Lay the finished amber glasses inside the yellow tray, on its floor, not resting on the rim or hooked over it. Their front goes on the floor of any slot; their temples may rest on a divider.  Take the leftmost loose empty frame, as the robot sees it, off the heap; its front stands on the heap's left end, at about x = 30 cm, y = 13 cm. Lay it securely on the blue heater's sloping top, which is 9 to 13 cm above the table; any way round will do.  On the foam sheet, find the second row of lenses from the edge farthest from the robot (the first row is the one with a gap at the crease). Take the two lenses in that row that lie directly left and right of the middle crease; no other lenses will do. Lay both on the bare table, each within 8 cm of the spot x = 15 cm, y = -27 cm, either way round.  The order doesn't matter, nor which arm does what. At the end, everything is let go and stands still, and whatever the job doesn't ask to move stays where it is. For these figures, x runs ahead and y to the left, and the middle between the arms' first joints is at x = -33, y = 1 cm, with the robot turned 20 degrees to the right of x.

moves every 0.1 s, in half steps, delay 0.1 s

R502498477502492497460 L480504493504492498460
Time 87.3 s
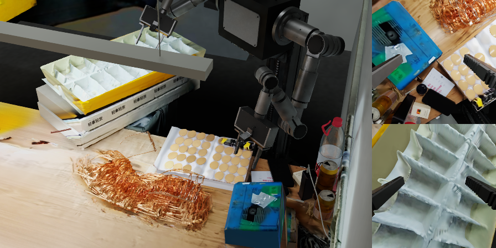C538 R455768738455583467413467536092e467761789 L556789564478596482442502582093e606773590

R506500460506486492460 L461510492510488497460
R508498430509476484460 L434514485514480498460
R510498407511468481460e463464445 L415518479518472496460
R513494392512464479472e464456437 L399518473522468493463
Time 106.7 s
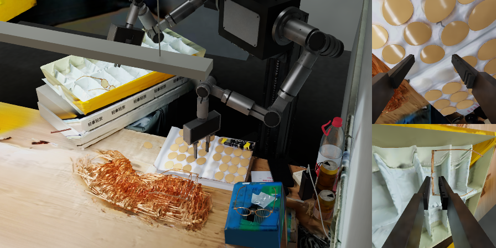C538 R426768697466590473430457443012e468756751 L518825611500600500579500562056e584764596

L501534498
L501520498e507512515
L498512499e506512516
L497508500
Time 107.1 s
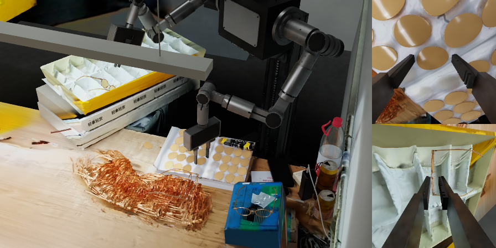C538 R426768697466590473430457443012e468756751 L519831611500600500579500562056e586766598

L498504499500500500469
L500502500499500502469
L500500500499500502478
L498500499500500500478
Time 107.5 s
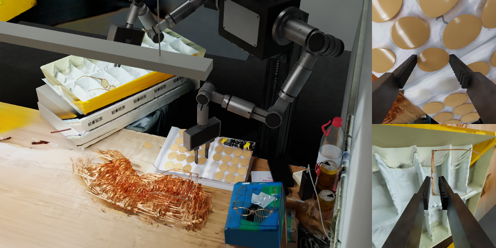C538 R426768697466590473430457443012e468756751 L519832611500600500579500561048e586767599

L498500499500500500478
hold
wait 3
L497478500
L494456501
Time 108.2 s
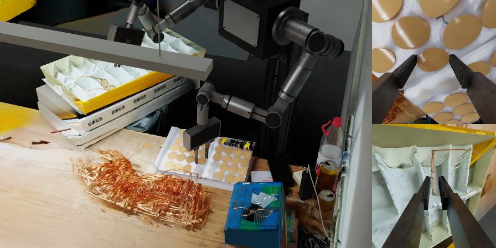C538 R426768697466590473430457443012e468756751 L519831611500600500579500561048e585766599

L466444513505490506490
L440442526510480514490
L412462538513472519490
L393482544515466523490
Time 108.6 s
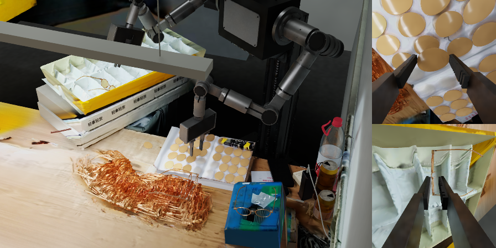C538 R426768697466590473430457443012e468756751 L510821614494600504572502569048e581764601

L384488545519462526490
L384490545519462526490
L386492547517464524490
L385492548516464526490
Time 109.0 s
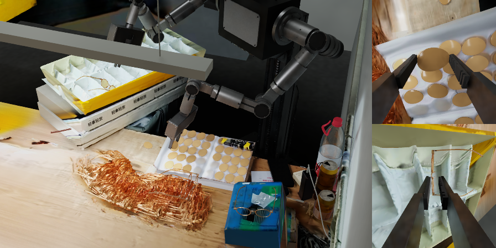C538 R426768697466590473430457443012e468756751 L486819624473596512550503587048e575761610

L391518543516464526490
L399546539513466524490
L420568529508472520490
L438574522504478518490
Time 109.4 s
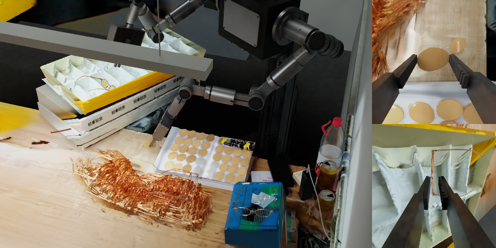C538 R426768697466590473430457443012e468756751 L462827633451586511523501597048e571759620

L472566512503486510490
L497552505501494506490
L506536502
L510528500
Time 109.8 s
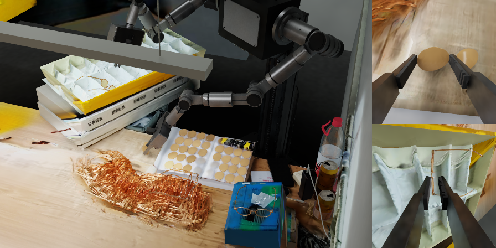C538 R426768697466590473430457443012e468756751 L458837634446584509516500599048e570759624

L506514499500500500514
L503504500498500499511
L500500500500500500507
hold
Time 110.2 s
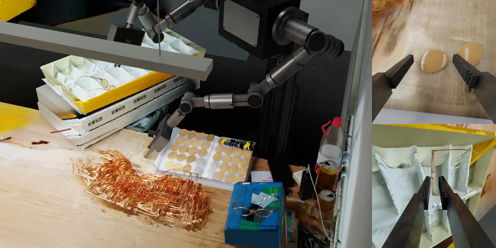C538 R426768697466590473430457443012e468756751 L459840634446584508516500599059e571760624

hold
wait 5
L510482500
L520464497
L533444494
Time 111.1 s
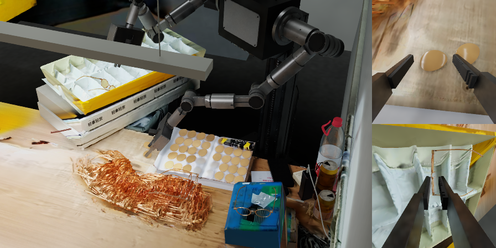C538 R426768697466590473430457443012e468756751 L461837634446583509516500599059e573762624

L542428493
L543430494
L541434495
L531450495
